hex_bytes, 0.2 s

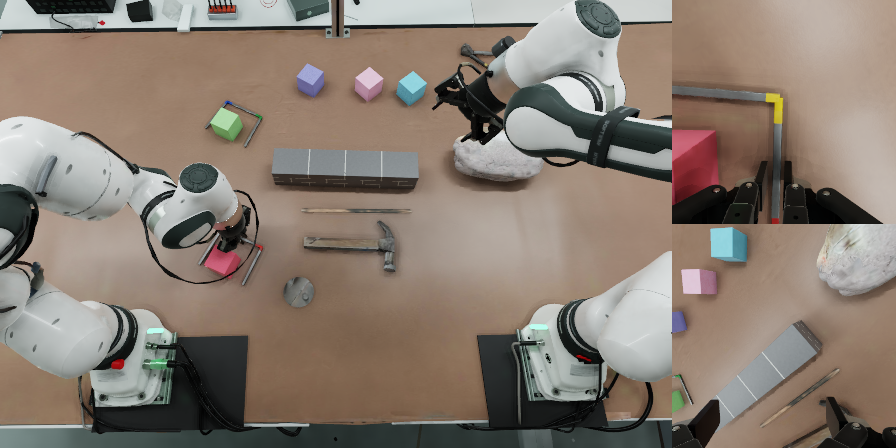R 238 731 501, -30 94 17, 67 34 -66, 89. L -264 1025 340, 0 100 0, 41 0 91, 17. Camera 1037, -1 94 35, 100 1 0

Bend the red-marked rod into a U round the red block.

8018038058008008000138008036AC800800800D13
